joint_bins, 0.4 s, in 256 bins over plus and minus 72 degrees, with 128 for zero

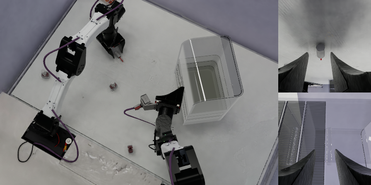R joints 45 99 29 68 28 -90, 369 -100 162, 96 27 -4, 3 3 100, 35. L joints -2 143 126 -78 6 -66, 449 246 23, -8 -9 -99, 90 -43 -4, 42. Camera -108 -178 1449, 29 16 -94, 48 -88 0

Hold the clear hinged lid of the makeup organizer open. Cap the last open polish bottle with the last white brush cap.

128 128 128 127 128 128 101 130 132 130 128 133 130 123
